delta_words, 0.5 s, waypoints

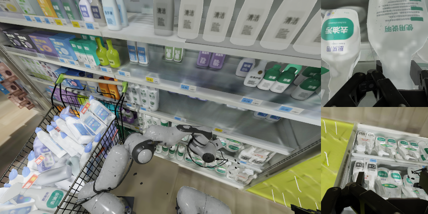R 577 680 56, 8 91 40, -98 0 18, 89. L 394 970 556, 35 58 74, -90 -2 44, 48. Camera 1134, -1 73 68, 100 1 0

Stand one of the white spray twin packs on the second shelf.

R right 0 tipaway 0 open 1 L right 4 down 7 away 1 tipnear 2 cw 1 close 40
